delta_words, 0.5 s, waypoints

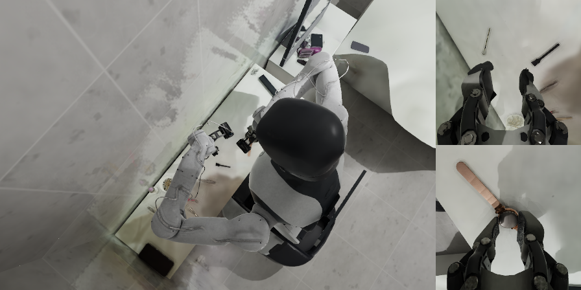R 180 1363 342, -13 98 -12, -66 1 75, 27. L -18 1260 277, 19 96 19, 54 6 -84, 36. Camera 1383, 0 98 22, 100 0 0

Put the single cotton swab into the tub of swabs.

R near 1 tipaway 0 open 15 L right 0 open 1
